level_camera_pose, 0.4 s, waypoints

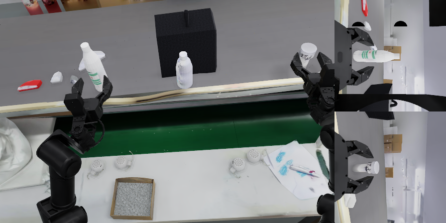R 454 752 727, 6 8 100, 100 1 -6, 73. L -337 728 654, -7 7 100, 100 0 7, 82. Camera 1335, -7 83 56, 100 9 0
R613688432506508600600501494073 L416682413493507600600500507082

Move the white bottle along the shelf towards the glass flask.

R613687422506507600600500494074 L416682413494507600600500506082
